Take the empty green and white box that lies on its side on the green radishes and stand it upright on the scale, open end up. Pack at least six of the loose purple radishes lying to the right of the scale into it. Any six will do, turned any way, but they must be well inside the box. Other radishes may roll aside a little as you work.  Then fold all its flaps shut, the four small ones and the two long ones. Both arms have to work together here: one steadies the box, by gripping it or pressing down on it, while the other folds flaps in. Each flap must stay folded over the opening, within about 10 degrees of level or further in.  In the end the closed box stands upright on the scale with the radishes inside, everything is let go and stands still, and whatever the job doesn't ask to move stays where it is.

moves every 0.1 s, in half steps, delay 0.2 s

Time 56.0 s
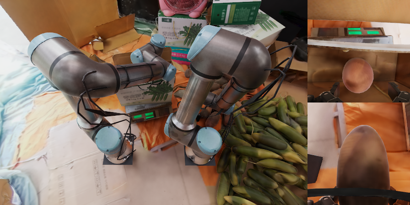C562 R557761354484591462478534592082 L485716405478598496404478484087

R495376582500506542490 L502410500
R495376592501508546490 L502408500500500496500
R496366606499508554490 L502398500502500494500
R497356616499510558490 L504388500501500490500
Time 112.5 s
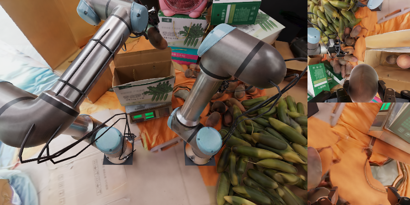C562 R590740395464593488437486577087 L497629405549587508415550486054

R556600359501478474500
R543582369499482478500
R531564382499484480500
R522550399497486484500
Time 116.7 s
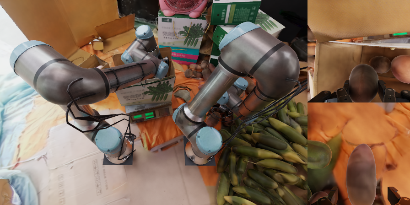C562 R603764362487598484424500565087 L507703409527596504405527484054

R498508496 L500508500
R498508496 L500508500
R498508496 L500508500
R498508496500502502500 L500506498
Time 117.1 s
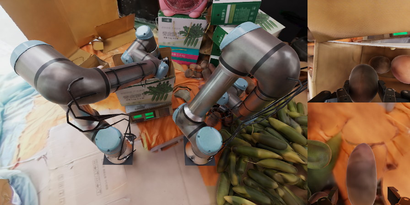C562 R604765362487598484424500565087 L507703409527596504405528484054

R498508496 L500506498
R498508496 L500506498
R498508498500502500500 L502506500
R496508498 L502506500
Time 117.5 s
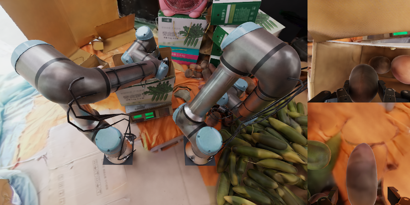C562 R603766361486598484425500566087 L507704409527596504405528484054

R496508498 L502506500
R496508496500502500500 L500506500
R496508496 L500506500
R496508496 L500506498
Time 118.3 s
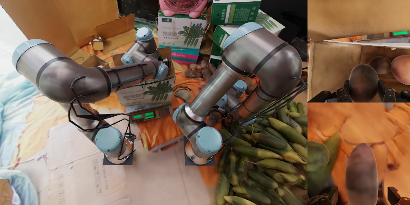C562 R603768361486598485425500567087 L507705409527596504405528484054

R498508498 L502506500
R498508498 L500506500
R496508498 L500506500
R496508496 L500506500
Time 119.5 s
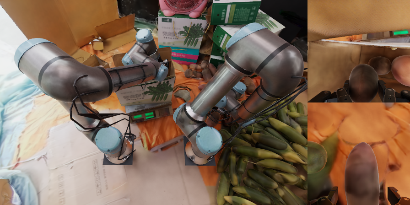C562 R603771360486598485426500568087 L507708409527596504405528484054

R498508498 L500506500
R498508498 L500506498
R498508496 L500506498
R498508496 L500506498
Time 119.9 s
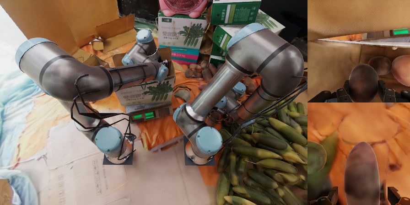C562 R603772360486598485426500568087 L507708409527596504405528484054

R498508496 L500506500
R496508496 L502506500
R496508496 L502508500
R496508498 L502508500
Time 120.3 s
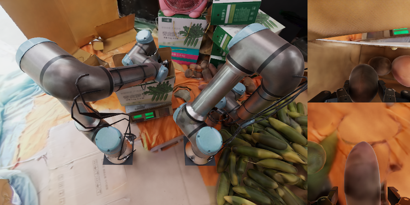C562 R603773360486598485427500568087 L507709409527596504405528484054

R498508498 L500508500
R498508498 L500506498
R498508498 L500506498
R498508498 L500506498
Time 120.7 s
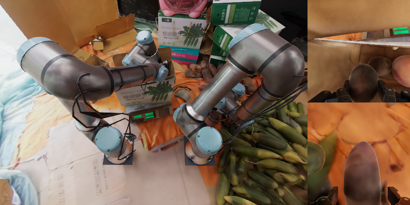C562 R602773360486598485427500568087 L507710409527596504405528484054

R498508498 L500506500
R498508496 L502506500
R498508496 L502506500
R498508496 L502506500
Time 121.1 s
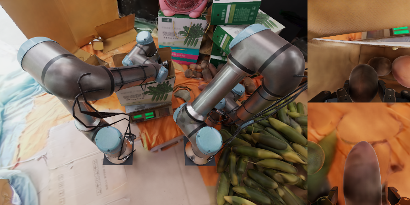C562 R602774360486598485427500568087 L507710409527596504405528484054

R496508496 L500506500
R496510496 L500506498
R496510496 L500508498
R498510496 L500508498
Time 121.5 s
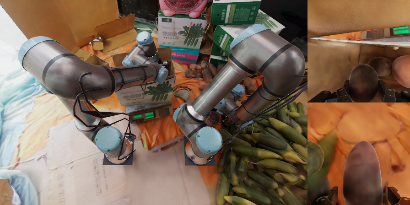C562 R602775360486598485427500568087 L507711409527596504405528484054

R498508498 L500506500
R498506498 L502506500
R498506498 L502506500
R498508498 L502506500
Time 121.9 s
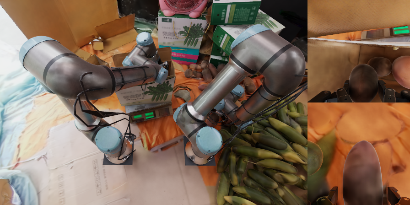C562 R602776360486598485427499568087 L507712409527596504405528484054

R498508498 L500506500
R498508498 L500506498
R498508496 L500506498
R498508496 L500506498
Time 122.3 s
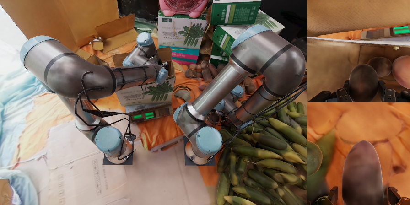C562 R602777360486598485427499568087 L507713409527596504405528484054

R498508496 L500506500
R498508496 L502508500
R496508496 L502508500
R498508498 L502506500
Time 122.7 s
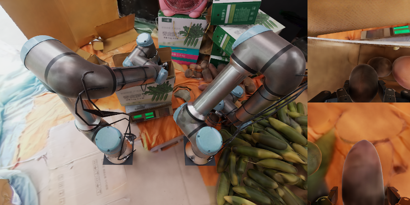C562 R602778359486598485427499568087 L507713409527596504405528484054

R498506498 L500506500
R498504498 L500506498
L500508498
L500508498
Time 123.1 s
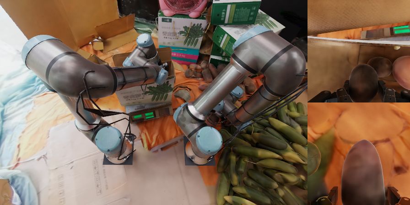C562 R602779359486598485427499568087 L507714409527596504405528484054

L500508500
L502508500
L502508500
L502508500
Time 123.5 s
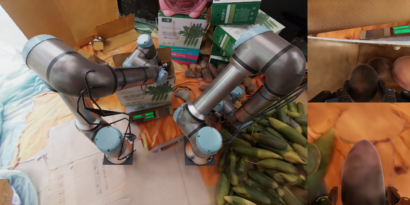C562 R601779359485598485427499568087 L507715409527596504405528484054

L500510500
L500510498
L500510498
L500508498
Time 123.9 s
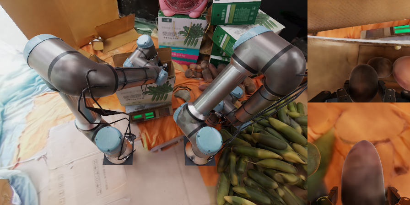C562 R601779359485598485427499568087 L507716409527596504405528484054

L500508500
L502508500
L502508500
L502508500
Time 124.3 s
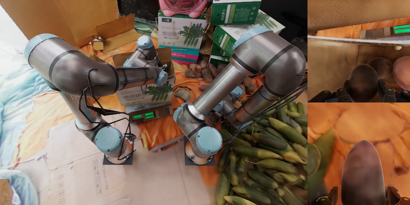C562 R601779359485598485427499568087 L507717409527596504405528484054

L500508500
L500508498
L500510498
L500510498
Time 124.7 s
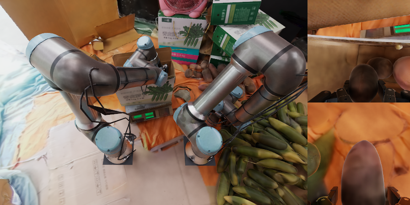C562 R601779359485598485427499568087 L507718409527596504405528484054

L500510500
L502508500
L502508500
L502508500
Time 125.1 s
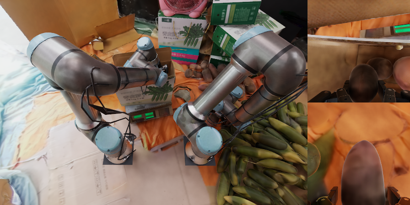C562 R601779359485598485427499568087 L507719409527596504405528484054

L500508500
L500508500
L500508498
L500508498
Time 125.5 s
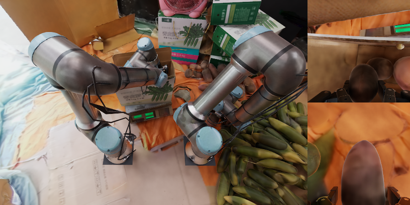C562 R601779359485598485427499568087 L507720409527596504405528484054

L500510498
L500510498
L502510500
L502508500
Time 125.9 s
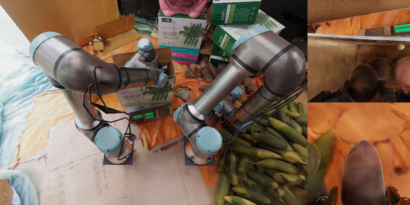C562 R601779359485598485427499568087 L507721409527596504405528484054

L502508500
L500508500
L500508500
L500508500
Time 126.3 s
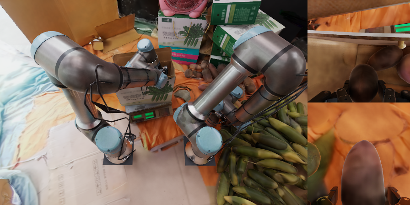C562 R601779359485598485427499568087 L507722409527596504405528484054

L500510500
L500510498
L500510498
L500508498
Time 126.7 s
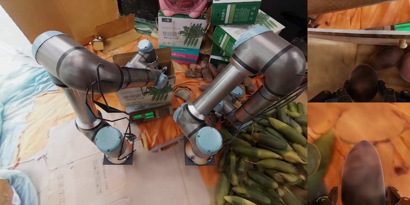C562 R601779359485598485427499568087 L507723409527596504405528484054

L500506500
L502504500
hold
hold
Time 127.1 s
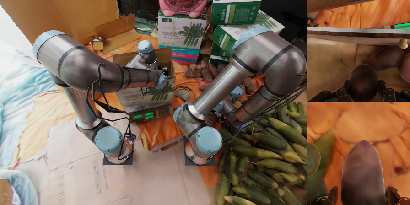C562 R601779359485598485427499568087 L507724409527596504405528484054

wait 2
R500500500500500500489
R500500500500500500489
R500500500500500500489
hold
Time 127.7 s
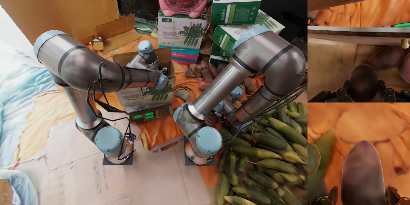C562 R601779359485598485427499568087 L507724409527596504405527484054

hold
hold
hold
hold
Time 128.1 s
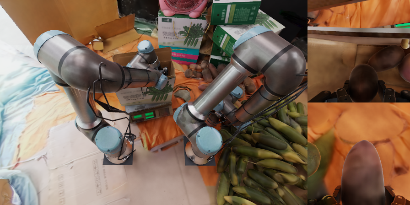C562 R601779359485598485427499568076 L507724409527596504405527484054

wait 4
R500498500500500500460 L498498500502498500516
R500494500500500500460 L498498500502498500516
R502492502500500500460 L498496500502500500516
R502488502 L498496498500500500516
R500464502500500500460 L500482498500500500515
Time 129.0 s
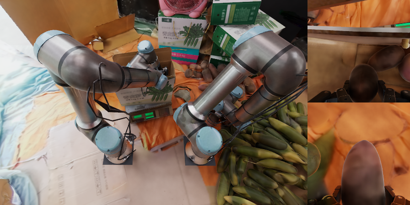C562 R601779359485598485427499568073 L507724409527596504405528484054

R500438502500500500460 L498470498
R496398504498502500460 L500448498
R490366507496502502490 L500428500
R471348522491506511490 L500414500
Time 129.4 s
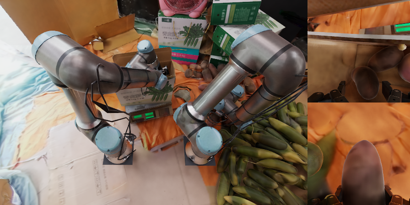C562 R602775359485598485427500568071 L507722409527596505405528484070

R452340537487510517490 L500404500
R431344554482516527490 L500400500
R414348567476520533490 L500398500
R429386554482516527490 L500422500
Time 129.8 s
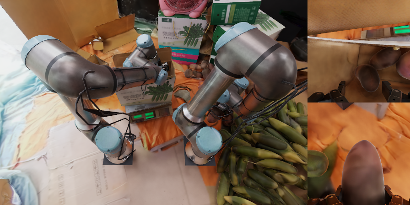C562 R599759362482597482428499570071 L507713409527596505405528484070

R421388559478518529490 L498422500
R417388563478518531490 L498420500
R408380571474520536490 L496412498500500498518
R402372580472522538490 L494404498500500496518
